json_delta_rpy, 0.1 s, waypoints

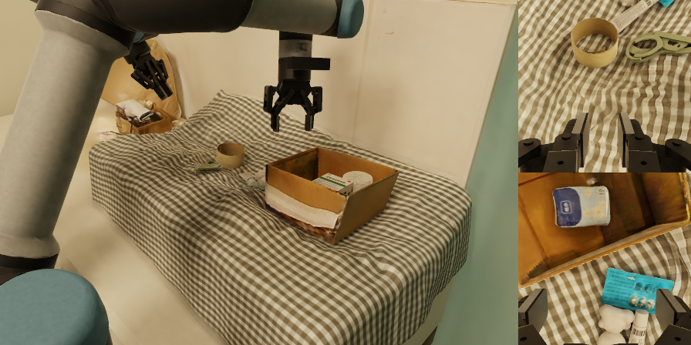R 629 10 323, -21 -19 -96, -92 37 12, 76. L 527 401 341, 26 -51 -82, -89 -46 0, 22. Camera -44 -591 699, 60 64 -48, 73 -69 0

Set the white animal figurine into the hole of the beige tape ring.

{"right": {"position": {"x": 18.9, "y": 82.7, "z": -60.7}, "rotation": {"roll": -6.9, "pitch": 8.8, "yaw": -3.4}, "grip": 0.90}, "left": {"position": {"x": -0.5, "y": -0.1, "z": -0.6}, "rotation": {"roll": 0.3, "pitch": 0.0, "yaw": 0.0}}}
